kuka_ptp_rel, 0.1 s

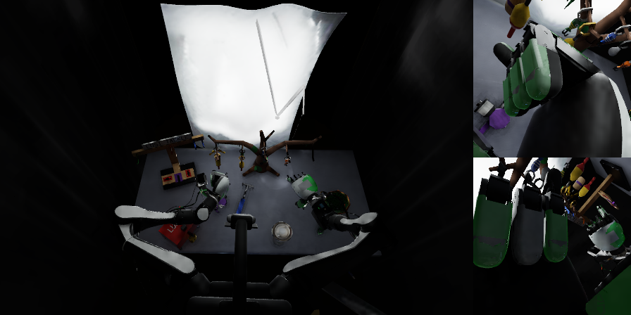R joints -62 -33 46 8 64 -67, 416 -239 172, 17 62 -77, -81 -35 -46, 95, tips 33 134 68, 38 10 78, 23 75 5, 37 73 -8, 46 76 -27. L joints 33 -55 35 118 41 23, 458 164 181, 59 51 -62, 62 -78 -6, 43, tips 20 -105 83, 22 -37 85, 17 -74 18, 35 -74 8, 51 -73 -3. Camera -157 2 1291, 56 2 -83, 4 -100 0

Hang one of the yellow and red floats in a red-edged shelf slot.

L: PTP_REL {A1 1.03, A2 -2.43, A3 2.13, A4 1.90, A5 1.39, A6 -0.64}
L: GRIP(38.2)
